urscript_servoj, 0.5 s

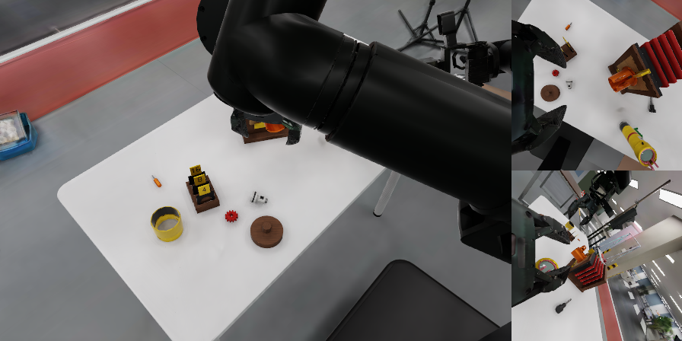R joints 28 -70 9 -126 -77 -7 1, 420 -186 225, 76 59 -28, 44 -78 -45, 56. L joints 67 154 56 -91 104 56 -2, 470 110 174, 8 -13 -99, -85 -53 0, 90. Camera 73 535 789, 45 -44 -77, -70 -71 0
servoj([0.4912, -1.2230, 0.1657, -2.2049, -1.3373, -0.1276, 0.0155]) # right
rq_move(100) # right
servoj([1.1652, 2.6821, 0.9796, -1.5914, 1.8097, 0.9702, -0.0423]) # left
rq_move(8) # left

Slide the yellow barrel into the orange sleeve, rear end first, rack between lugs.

servoj([0.6950, -1.2551, 0.0768, -2.0484, -0.9923, -0.3357, 0.1925]) # right
rq_move(60) # right
servoj([1.1465, 2.7398, 0.9596, -1.5409, 1.7723, 1.0252, -0.1228]) # left
